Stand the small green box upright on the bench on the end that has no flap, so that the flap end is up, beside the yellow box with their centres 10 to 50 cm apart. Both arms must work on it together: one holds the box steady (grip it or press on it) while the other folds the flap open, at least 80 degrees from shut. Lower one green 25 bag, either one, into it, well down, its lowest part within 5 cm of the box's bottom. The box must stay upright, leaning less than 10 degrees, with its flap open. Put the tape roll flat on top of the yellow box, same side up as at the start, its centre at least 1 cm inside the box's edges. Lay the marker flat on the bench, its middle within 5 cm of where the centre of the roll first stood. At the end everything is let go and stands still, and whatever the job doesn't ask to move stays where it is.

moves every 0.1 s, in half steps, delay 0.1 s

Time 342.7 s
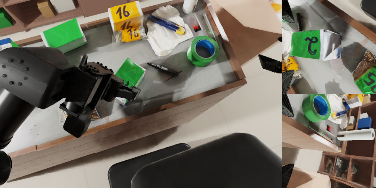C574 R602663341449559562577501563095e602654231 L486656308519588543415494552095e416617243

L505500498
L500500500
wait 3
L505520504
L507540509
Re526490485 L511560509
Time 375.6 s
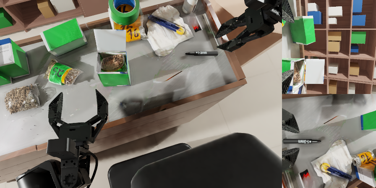C574 R565664343447585499499500600035e642592272 L457645301492510599600496509095e397604196

hold
hold
hold
hold
hold
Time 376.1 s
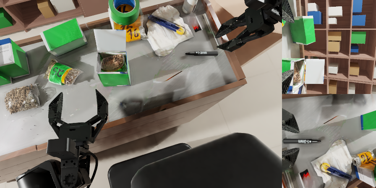C574 R565664343447585499499500600035e642592272 L457645301492510599600496509095e397604196

done
